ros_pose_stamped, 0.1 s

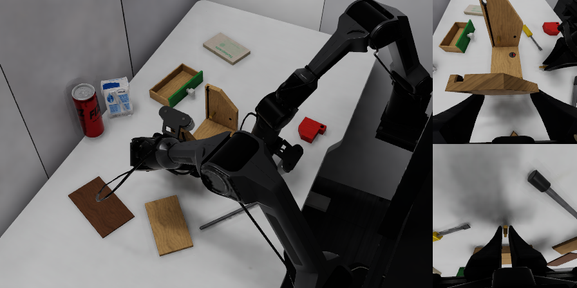R 271 13 24, 22 -1 -98, 7 100 1, 8. L 401 85 68, -3 -67 -74, -100 4 0, 88. Camera -14 731 1023, 30 -57 -77, -89 -46 0
right_pose: {position: {x: 0.2708, y: 0.0135, z: 0.0237}, orientation: {x: 0.034, y: 0.993, z: 0.000, w: 0.109}}
right_gripper: {position: 0.0080}
left_pose: {position: {x: 0.4010, y: 0.0849, z: 0.0679}, orientation: {x: 0.646, y: -0.674, z: 0.249, w: 0.260}}
left_gripper: {position: 0.0879}

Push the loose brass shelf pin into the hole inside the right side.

right_pose: {position: {x: 0.2689, y: 0.0106, z: 0.0440}, orientation: {x: 0.059, y: 0.992, z: 0.013, w: 0.112}}
right_gripper: {position: 0.0006}
left_pose: {position: {x: 0.4011, y: 0.0849, z: 0.0682}, orientation: {x: 0.646, y: -0.674, z: 0.249, w: 0.260}}
left_gripper: {position: 0.0805}
